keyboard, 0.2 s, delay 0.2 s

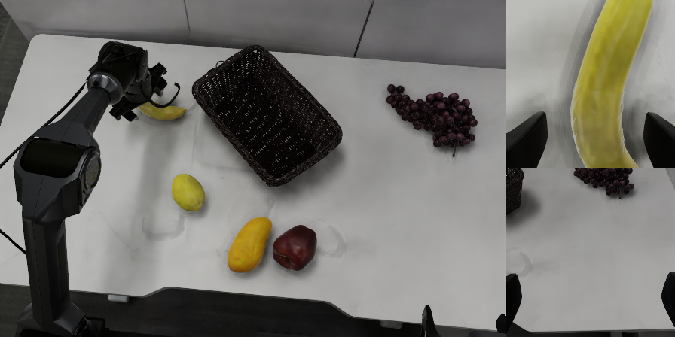R 299 698 49, 10 54 84, 99 -2 -11, 100. L -237 906 518, -2 99 16, 66 -11 74, 66. Camera 937, 0 93 37, 100 0 0

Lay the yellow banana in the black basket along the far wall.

L> f1 x16
